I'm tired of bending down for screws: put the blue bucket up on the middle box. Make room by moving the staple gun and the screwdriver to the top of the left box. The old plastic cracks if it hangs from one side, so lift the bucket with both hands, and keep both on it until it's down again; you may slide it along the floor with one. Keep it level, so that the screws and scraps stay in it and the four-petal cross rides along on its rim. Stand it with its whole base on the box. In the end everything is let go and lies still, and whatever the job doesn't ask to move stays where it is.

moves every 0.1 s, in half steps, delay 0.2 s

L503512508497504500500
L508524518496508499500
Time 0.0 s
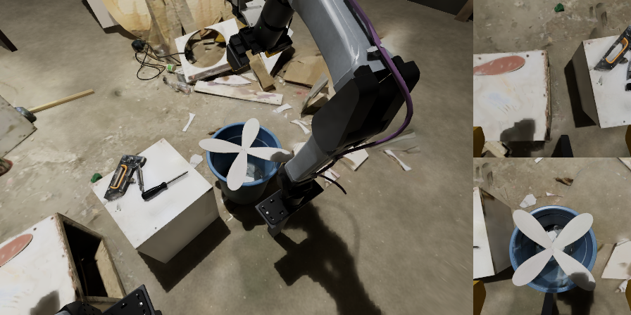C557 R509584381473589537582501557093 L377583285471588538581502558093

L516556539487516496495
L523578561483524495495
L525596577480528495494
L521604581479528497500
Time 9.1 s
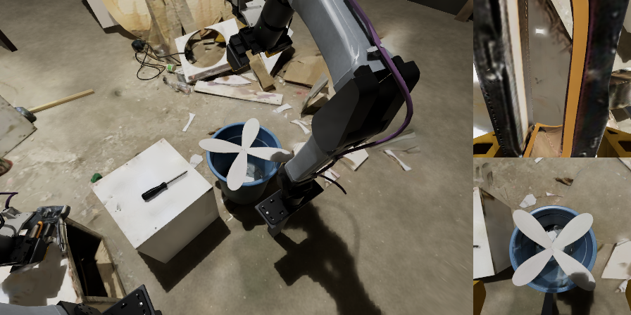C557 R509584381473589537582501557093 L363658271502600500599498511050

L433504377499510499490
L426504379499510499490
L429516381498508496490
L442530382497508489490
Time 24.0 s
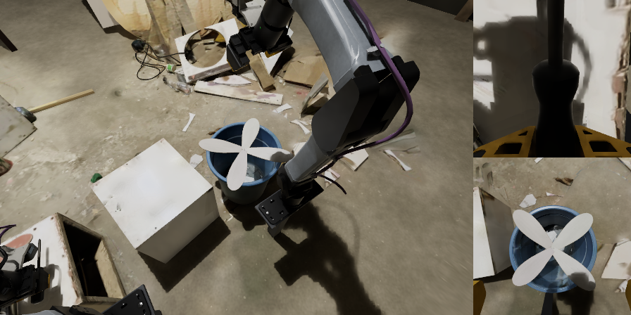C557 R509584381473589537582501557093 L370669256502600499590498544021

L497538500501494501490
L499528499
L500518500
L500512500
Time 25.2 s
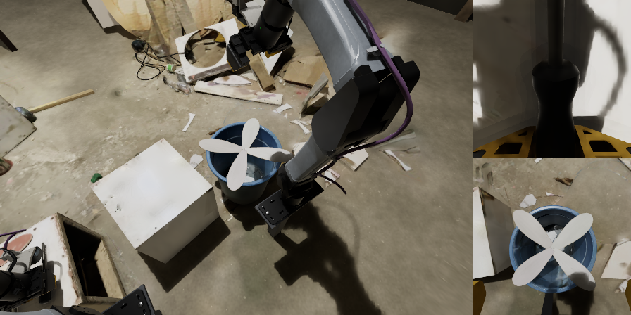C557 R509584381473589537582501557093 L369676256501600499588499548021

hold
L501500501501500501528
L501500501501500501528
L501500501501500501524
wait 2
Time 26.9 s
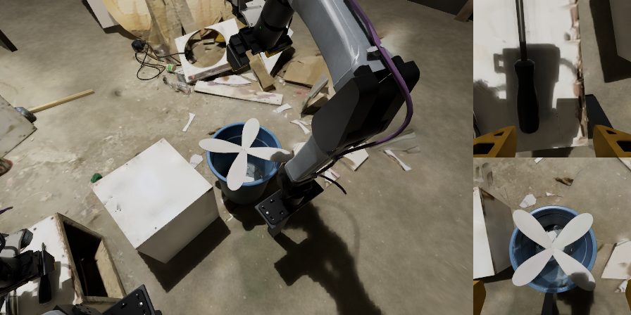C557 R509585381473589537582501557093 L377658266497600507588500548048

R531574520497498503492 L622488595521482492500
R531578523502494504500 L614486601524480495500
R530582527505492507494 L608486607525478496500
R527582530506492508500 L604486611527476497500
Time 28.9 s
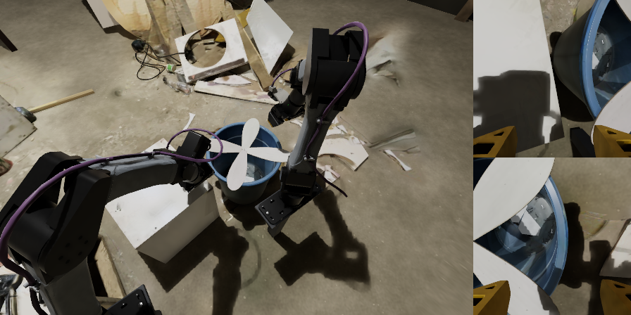C557 R540661397475595517582511556057 L471664340504591540578472556048

R502522507503494506500 L579514591526490502500
R499510504503496506500 L560506571523490502500
R496508499500498506500 L532492545517492502500
R494508495499498507500 L517482535516494501500
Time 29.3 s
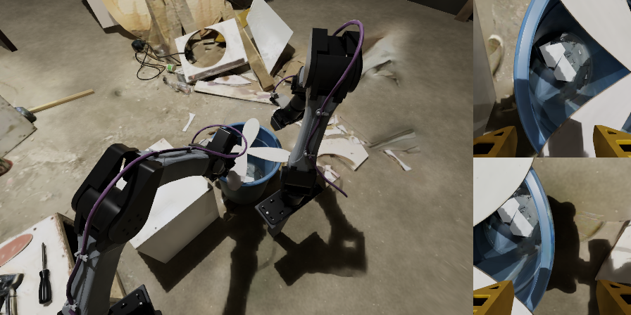C557 R542667399476595517582510557053 L486672353502588547576468556048

R493508493496498507500 L511480524514496502500
R494508492496498507500 L511480521513498504500
R494508492497498506500 L511480521511498502500
R495504493 L512482522511500502500
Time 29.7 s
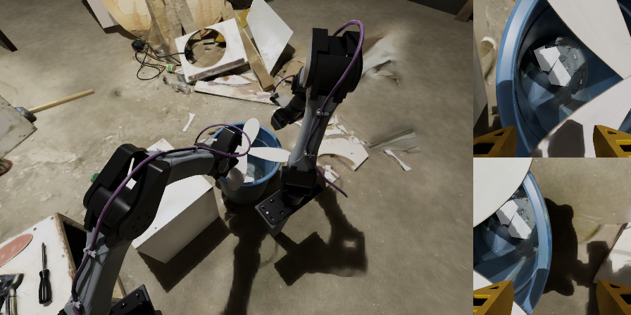C557 R542668400475595518581510557053 L487673356501587549575467557048

R497502494 L512484519510500501500
R497502494 L510490512507500501500
R500502494 L504498504
R500502494
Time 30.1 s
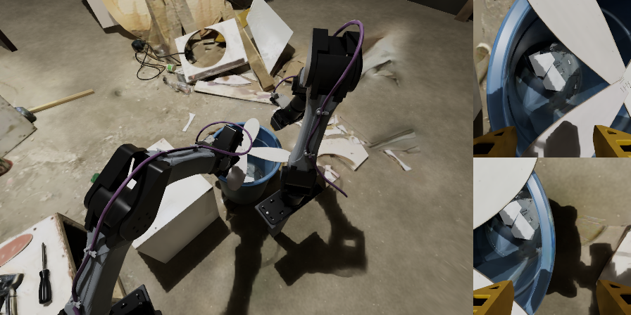C557 R542668400473595518580512558053 L488670358501585552575465556048

R500502494
R500502494
hold
hold
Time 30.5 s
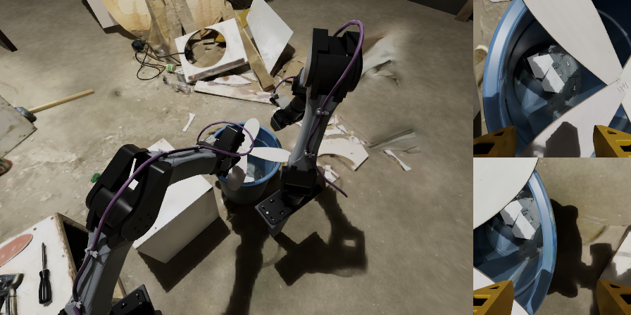C557 R542668399473595517580513558053 L489670358500585553575465556048

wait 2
R493526502
R485554502500502500500
R479572505
R478570512
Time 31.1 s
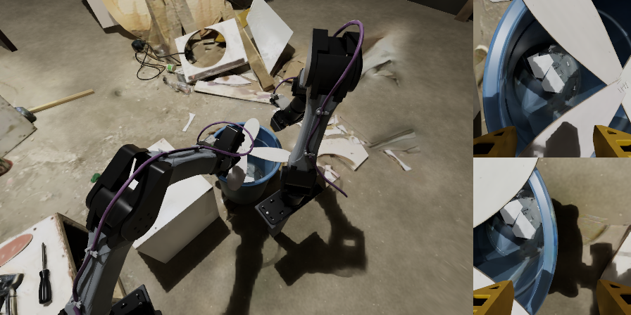C557 R542670399473595517580513558053 L489670358500585553575465556048

R481542524
R484530529507502498500
R489526527507504498500
R488530522
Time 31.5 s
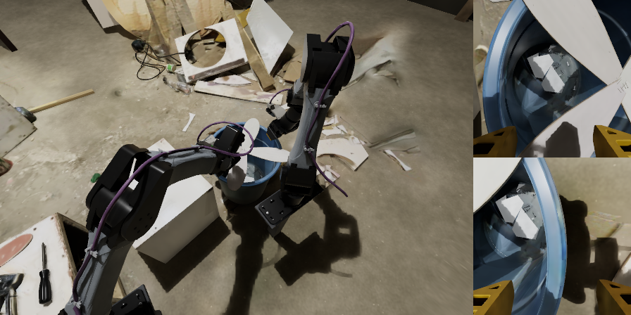C557 R539680397472595514580515558053 L489670358500585553575465556048

R487528520
R490516520
R491512519
R491512519
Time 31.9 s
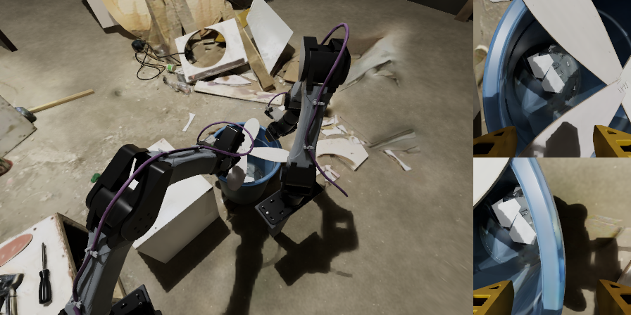C557 R538685399472595515581515557053 L489670358500585553575465556048

R492516517
R491518516
R491518519
R492512520
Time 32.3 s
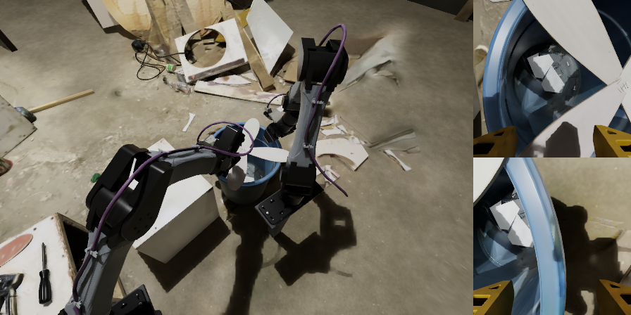C557 R537687399472595516581515557053 L489670358500585553575465556048

R492506520
R495500520
R497498521
R497498519
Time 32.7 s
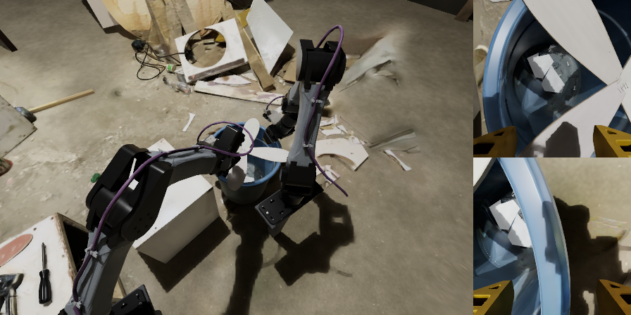C557 R537689399472595515581515557053 L489670358500585553575465556048

R497498519
R498498517503500497460
R501498514503500497460
R502500510503500497467
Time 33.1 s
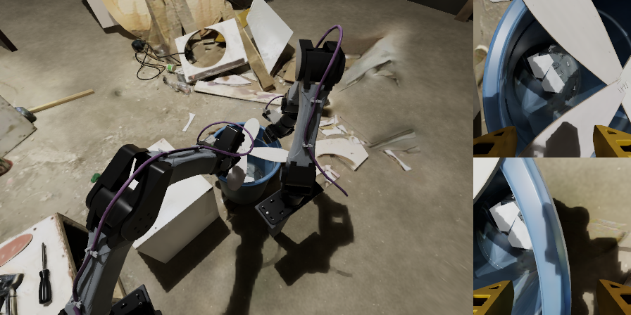C557 R536689400472595516581515557043 L489670358500585553575465556048

R503500506501500499484
R503500506501500499485
R503500506501500499485
R503500506
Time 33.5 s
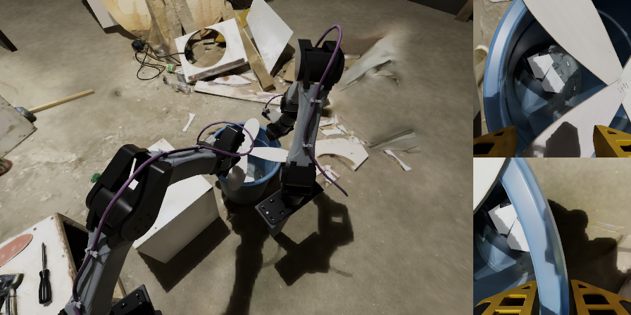C557 R536689401472595516581514557016 L489670358500585553575465556048

R503500506
R503500503
R503500503
R503500503
R502500504
R502500504
hold
R503500506503500497490
R507498507
R515496513504500496490
R524494519505500494490
R534494525505502494490
R538494529505502494490
R545496533504504496490
R551494533504504496490
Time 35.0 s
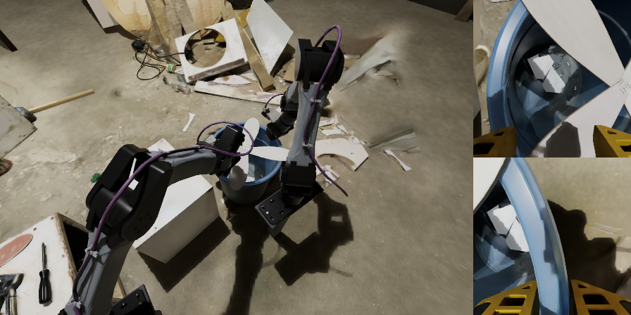C557 R536689402472595516580514559016 L489670358500585553575465556048

R552492532504504496490
R552492532507502493490
R551490530508502491490
R549490529508500491490
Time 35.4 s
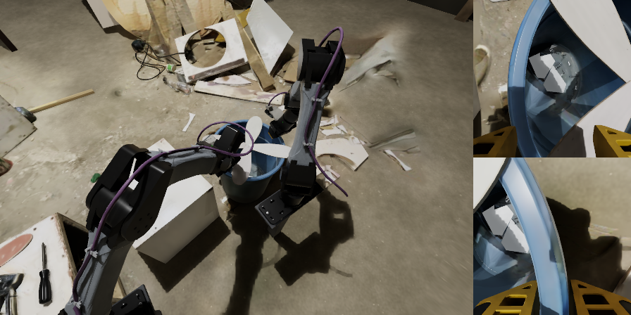C557 R539690405470594515580516557016 L489670358500585553575465556048

R547490529507500493490
R548490528505500494490
R544490523505502494490
R542490522505502494490
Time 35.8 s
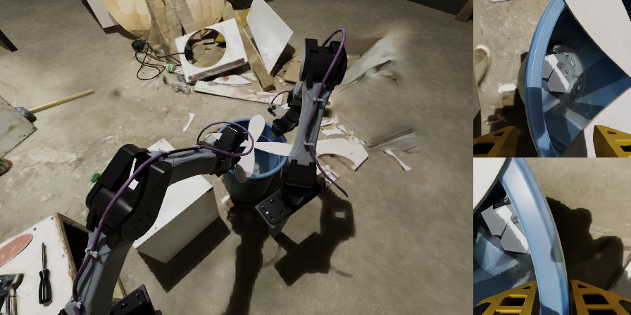C557 R542690407470594514580517558016 L489670358500585553575465556048

R538490521507502495490
R533490517506502497490
R530490514506502497490
R528490514507502495490
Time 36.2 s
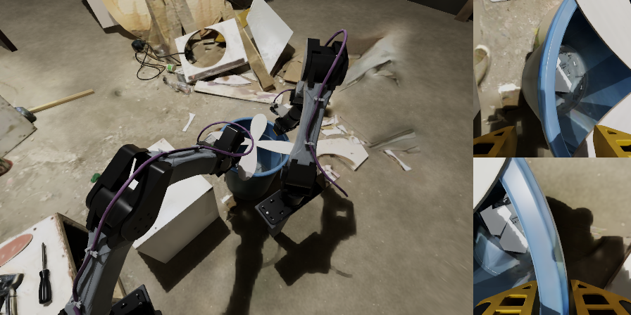C557 R545690409470594514580517557016 L489670358500585553575465556048

R526490513507502495490
R526490513505502494490
R526490513505502494490
R525490512505502494490
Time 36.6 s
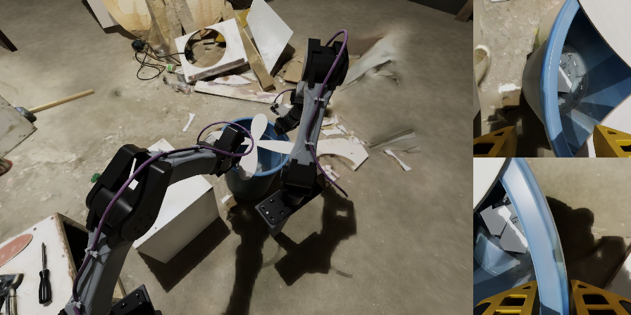C557 R545690409470594514580517557016 L489670358500585553575465556048

R516492509
R506492505
R502492504
R502494504
